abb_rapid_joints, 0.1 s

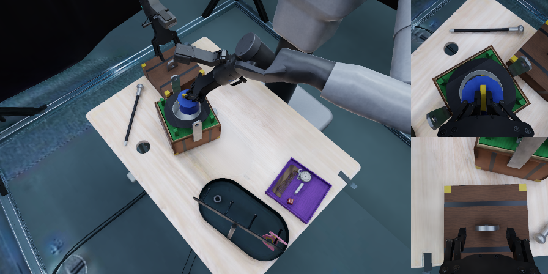R joints 74 77 -98 -100 31 11 54, 351 -272 129, 6 50 -86, 99 -10 1, 61. L joints -74 32 90 -104 -97 40 30, 447 -55 196, 41 -49 -77, -77 -64 -1, 8. Camera 731 332 879, -30 -33 -90, -74 67 0
T_ROB_R: MoveAbsJ [74.4,76.5,-98.1,-99.6,31.3,11.3,53.7], vmax, fine, tool0;
T_ROB_R: g_MoveTo 61.4;
T_ROB_L: MoveAbsJ [-73.9,32.1,90.3,-104.2,-97.2,39.7,30.2], vmax, fine, tool0;
T_ROB_L: g_MoveTo 7.8;

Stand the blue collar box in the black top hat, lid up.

T_ROB_R: MoveAbsJ [70.1,76.2,-93.6,-98.1,29.7,10.8,55.2], vmax, fine, tool0;
T_ROB_R: g_MoveTo 62.4;
T_ROB_L: MoveAbsJ [-73.5,31.1,90.4,-103.3,-96.9,39.1,30.8], vmax, fine, tool0;
T_ROB_L: g_MoveTo 0.0;
